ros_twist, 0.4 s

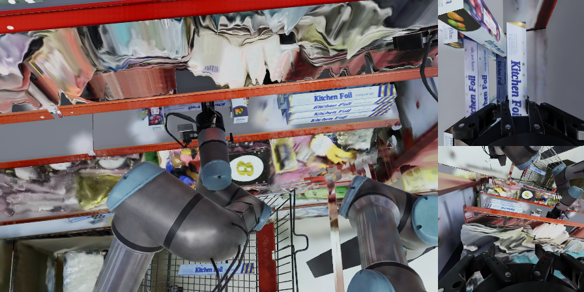R 321 -391 543, 53 -2 -85, 14 99 7, 87. L 607 -68 147, 92 -34 -21, 20 -7 98, 34. Camera 58 162 1226, 32 -16 -94, -45 -89 0

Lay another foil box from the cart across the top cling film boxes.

right_twist: {linear: {x: 0.000, y: 0.000, z: 0.000}, angular: {x: 0.00, y: 0.00, z: 0.00}}
right_gripper: {position: 0.087}
left_twist: {linear: {x: 0.211, y: -0.024, z: 0.009}, angular: {x: 0.00, y: 0.00, z: 0.00}}
left_gripper: {position: 0.000}
